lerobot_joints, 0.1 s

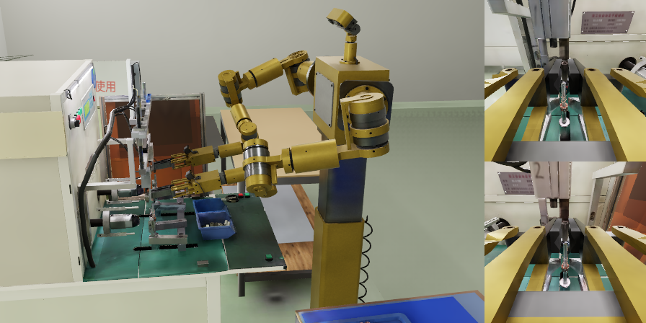R joints -21 90 -17 -77 -6 94 110, 645 -136 211, 98 2 -18, 3 -100 1, 10. L joints 12 88 45 -85 -9 96 -136, 638 130 210, 98 3 -18, 3 -100 -1, 10. Camera 513 1776 917, -10 -93 -34, -99 10 0
{"right_j1.pos": -21.0, "right_j2.pos": 90.1, "right_j3.pos": -17.2, "right_j4.pos": -77.3, "right_j5.pos": -5.6, "right_j6.pos": 93.9, "right_j7.pos": 109.9, "right_grip.pos": 11, "left_j1.pos": 11.8, "left_j2.pos": 87.7, "left_j3.pos": 44.6, "left_j4.pos": -85.0, "left_j5.pos": -9.2, "left_j6.pos": 96.2, "left_j7.pos": -136.4, "left_grip.pos": 10}

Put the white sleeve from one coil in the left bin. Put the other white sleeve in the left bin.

{"right_j1.pos": -16.4, "right_j2.pos": 86.6, "right_j3.pos": -16.3, "right_j4.pos": -84.9, "right_j5.pos": -0.4, "right_j6.pos": 93.6, "right_j7.pos": 107.0, "right_grip.pos": 7, "left_j1.pos": 8.0, "left_j2.pos": 85.3, "left_j3.pos": 40.8, "left_j4.pos": -92.2, "left_j5.pos": -12.2, "left_j6.pos": 96.1, "left_j7.pos": -132.9, "left_grip.pos": 5}
